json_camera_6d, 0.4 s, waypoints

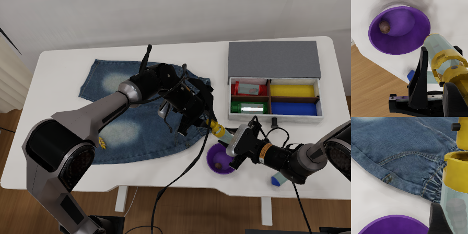R 151 60 782, -61 -26 75, 52 -84 13, 35. L 94 14 726, 60 46 65, 51 -85 13, 21. Camera 856, -14 -41 -90
{"right": {"position": [0.151, 0.060, 0.782], "rotation": [-0.596, -0.473, -0.649, 0.522, -0.842, 0.134], "gripper": 0.035}, "left": {"position": [0.094, 0.014, 0.726], "rotation": [-0.609, -0.255, 0.751, 0.514, -0.848, 0.128], "gripper": 0.021}}

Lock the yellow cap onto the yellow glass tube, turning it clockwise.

{"right": {"position": [0.151, 0.060, 0.782], "rotation": [-0.596, -0.473, -0.649, 0.522, -0.842, 0.134], "gripper": 0.000}, "left": {"position": [0.094, 0.016, 0.728], "rotation": [-0.610, -0.252, 0.751, 0.517, -0.845, 0.135], "gripper": 0.000}}
